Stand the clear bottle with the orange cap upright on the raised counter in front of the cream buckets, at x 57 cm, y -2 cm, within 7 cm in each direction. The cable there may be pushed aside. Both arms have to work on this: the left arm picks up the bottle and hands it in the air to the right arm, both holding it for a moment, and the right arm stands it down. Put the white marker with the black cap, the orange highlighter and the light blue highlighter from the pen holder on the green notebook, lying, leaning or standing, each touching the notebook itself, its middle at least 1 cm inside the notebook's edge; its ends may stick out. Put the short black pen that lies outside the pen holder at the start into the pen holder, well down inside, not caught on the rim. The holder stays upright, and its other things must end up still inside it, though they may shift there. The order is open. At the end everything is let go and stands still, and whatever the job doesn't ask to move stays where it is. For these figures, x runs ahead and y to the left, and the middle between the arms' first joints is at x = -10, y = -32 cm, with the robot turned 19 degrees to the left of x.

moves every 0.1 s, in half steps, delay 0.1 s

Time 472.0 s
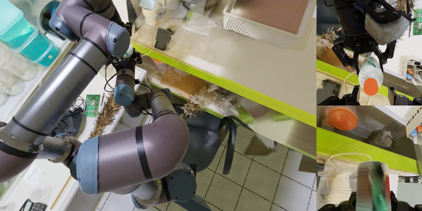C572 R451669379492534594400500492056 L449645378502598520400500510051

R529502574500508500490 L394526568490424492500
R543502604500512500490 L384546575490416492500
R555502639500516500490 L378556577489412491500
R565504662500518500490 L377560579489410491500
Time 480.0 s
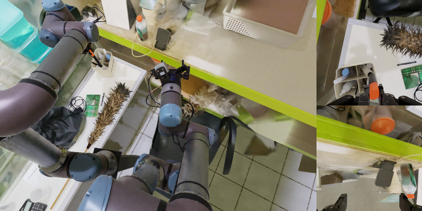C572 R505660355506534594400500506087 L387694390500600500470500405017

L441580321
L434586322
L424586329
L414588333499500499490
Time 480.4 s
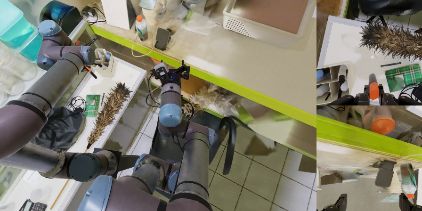C572 R505660355506534594400500506087 L380703368500600500470500405017

L404588339
L396588343
L392592350
L390594354
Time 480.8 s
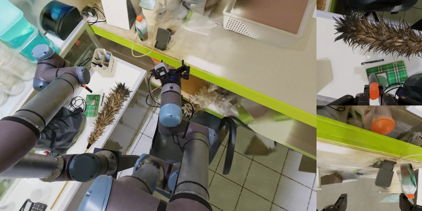C572 R505660355506534594400500506087 L368714349501600499470500405017

L406602375
L420608397
L447600429
L467588454
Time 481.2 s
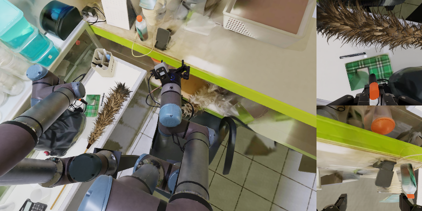C572 R505660355506534594400500506087 L358724336501600499470500405017

L483562475
L491540487
L495522494
L497512497
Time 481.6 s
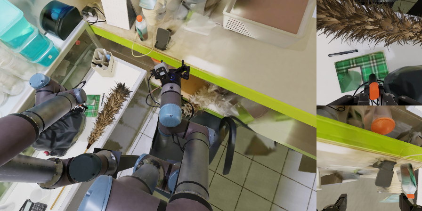C572 R505660355506534594400500506087 L355733332501600499470500405017

L497504500
hold
hold
L501496501
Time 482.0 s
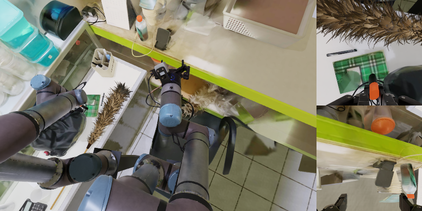C572 R505660355506534594400500506087 L355734331501600499470500405017

L501496501
L501496501
L500496503
L500496503
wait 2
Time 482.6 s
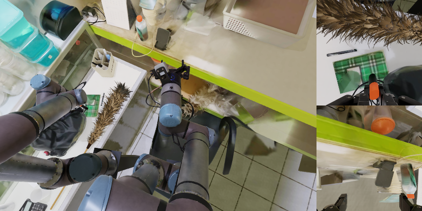C572 R505660355506534594400500506087 L355734331501600499470500405017

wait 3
L500516500
L501528499
L501536499
L502538496
L502530496
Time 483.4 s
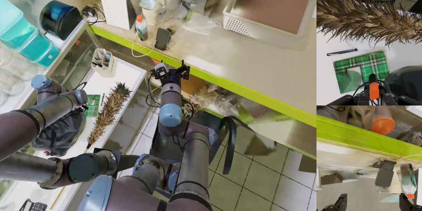C572 R505660355506534594400500506087 L355736332501600500470500405017

L500520497
L500512497500500497514
L500508497500500497513
L500506497500500497513
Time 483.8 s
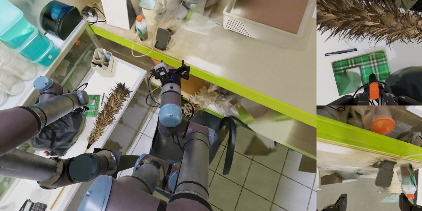C572 R505660355506534594400500506087 L355738332501600500470500405017

L500504497499500499513
L500502497500500500513
hold
hold
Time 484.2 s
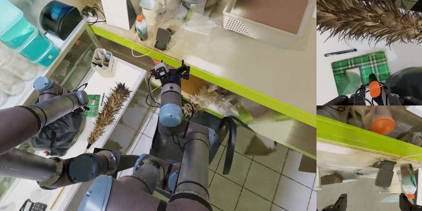C572 R505660355506534594400500506087 L355739332502600500470500405030

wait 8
L501480501
L501460501
L511434525
L523412549501498501500
L545420594503494503500
